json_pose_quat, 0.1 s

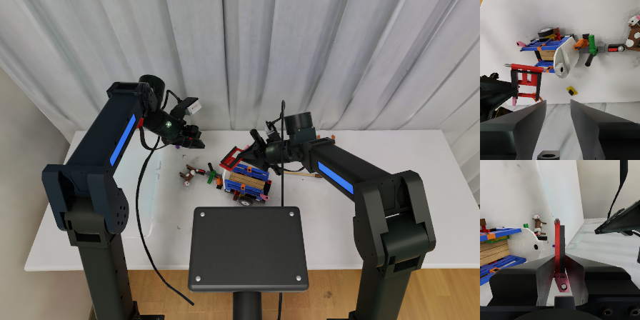R 423 13 210, 17 84 -51, 22 47 85, 12. L 443 134 233, 8 -57 -82, 49 74 -46, 28. Camera 21 13 852, 52 1 -85, 2 -100 0
{"right": {"position": [0.423, 0.013, 0.210], "rotation": [0.021, 0.139, 0.858, 0.495], "gripper": 0.012}, "left": {"position": [0.443, 0.134, 0.233], "rotation": [0.113, 0.231, 0.925, -0.279], "gripper": 0.028}}

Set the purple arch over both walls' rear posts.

{"right": {"position": [0.409, -0.049, 0.210], "rotation": [0.102, 0.199, 0.864, 0.452], "gripper": 0.000}, "left": {"position": [0.479, 0.170, 0.194], "rotation": [0.223, 0.232, 0.915, -0.243]}}
